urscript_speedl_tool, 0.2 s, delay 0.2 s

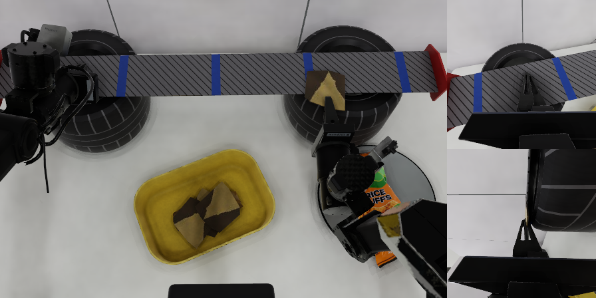R 182 690 410, 1 -3 100, -2 100 3, 0. L -256 680 479, 15 54 83, 98 0 -18, 0. Camera 851, 0 91 42, 100 0 0

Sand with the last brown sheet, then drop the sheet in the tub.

speedl(in_tool([0.217, 0.000, -0.002, 0.04, -0.04, 0.00]), a=5) # right
rq_move(255) # right
speedl(in_tool([0.000, 0.000, 0.000, 0.03, 0.03, -0.02]), a=5) # left
rq_move(255) # left
